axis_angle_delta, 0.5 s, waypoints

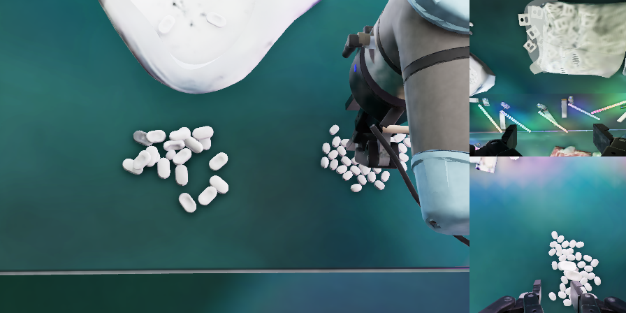R 342 -151 34, -1 0 -100, -100 2 1, 38. L 371 362 418, 47 0 -88, -1 100 0, 87. Camera 96 41 790, 27 -8 -96, 0 -100 9

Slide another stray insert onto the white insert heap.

right position: -1.7 -3.0 -0.4; rotation: 0.59 0.80 -0.07 0.1; gripper: 3.8
left gripper: 8.7
